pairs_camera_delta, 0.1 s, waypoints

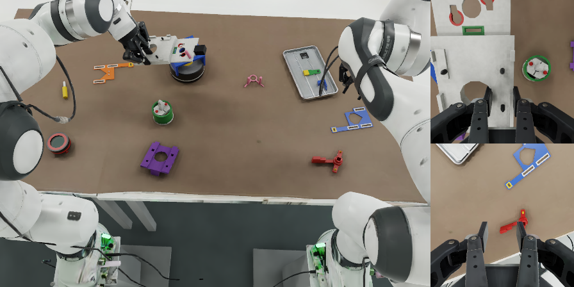R 395 -146 956, -2 44 90, 88 44 -19, 41. L -211 -268 1042, 33 40 86, -22 91 -34, 30. Camera 1031, 2 -44 -90

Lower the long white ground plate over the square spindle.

R: position x=+1 y=+0 z=+0 rotation rx=-0.1 ry=+0.3 rz=-0.1 grip=+1 | L: position x=-5 y=+3 z=+18 rotation rx=+2.9 ry=+1.8 rz=+12.5 grip=-30
